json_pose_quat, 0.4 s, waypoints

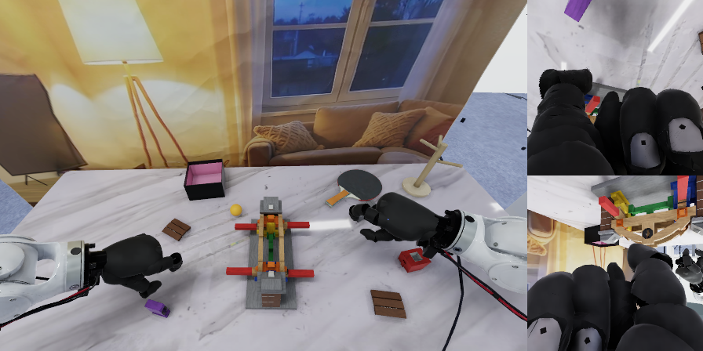R 444 -210 196, 10 62 -78, -84 -37 -40, 18, tips -52 -117 189, -41 -142 197, -50 -116 104, -25 -109 113, -14 -106 107. L 365 210 130, -16 -38 -91, 86 -51 6, 26, tips -20 121 207, -8 143 207, -23 116 122, -2 109 119, 11 106 112. Camera 164 -9 619, 72 1 -69, 0 -100 -2
{"right": {"position": [0.444, -0.210, 0.196], "rotation": [0.310, -0.821, 0.466, 0.116], "gripper": 0.018, "thumb": [-0.052, -0.117, 0.189], "index": [-0.041, -0.142, 0.197], "middle": [-0.050, -0.116, 0.104], "ring": [-0.025, -0.109, 0.113], "little": [-0.014, -0.106, 0.107]}, "left": {"position": [0.365, 0.210, 0.130], "rotation": [0.127, 0.854, 0.476, -0.166], "gripper": 0.026, "thumb": [-0.020, 0.121, 0.207], "index": [-0.008, 0.143, 0.207], "middle": [-0.023, 0.116, 0.122], "ring": [-0.002, 0.109, 0.119], "little": [0.011, 0.106, 0.112]}}

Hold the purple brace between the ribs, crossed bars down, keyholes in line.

{"right": {"gripper": 0.020, "index": [-0.041, -0.141, 0.197]}, "left": {"position": [0.338, 0.267, 0.099], "rotation": [0.158, 0.774, 0.579, -0.203], "gripper": 0.029, "thumb": [-0.020, 0.122, 0.207], "little": [0.011, 0.106, 0.111]}}
